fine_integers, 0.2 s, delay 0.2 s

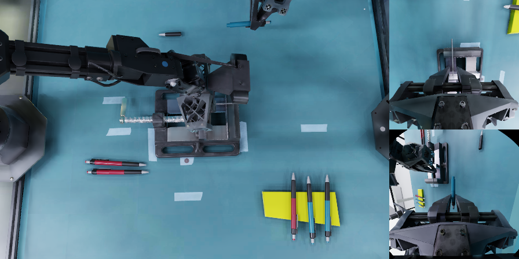R 222 -106 125, -48 31 -82, 86 2 -50, 8. L 61 -10 56, -1 -34 -94, -100 1 1, 17. Camera -156 1 782, 22 3 -98, -1 -100 -4
22153,-10596,12543,-18539,-17374,1981,832,6070,-1040,5603,20183,-20373,3443,1735

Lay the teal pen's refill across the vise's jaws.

22143,-10616,12539,-18543,-17363,1984,0,7366,-1455,10283,20344,-20558,4061,1920
